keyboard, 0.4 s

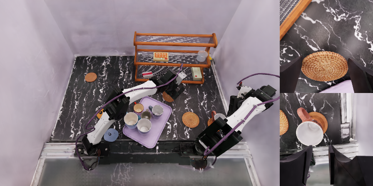R 473 778 337, 7 92 39, 98 1 -19, 27. L 193 867 544, 58 71 41, 58 -1 -81, 89. Camera 942, -2 85 52, 100 3 0

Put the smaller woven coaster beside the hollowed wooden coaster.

L> f5 x4
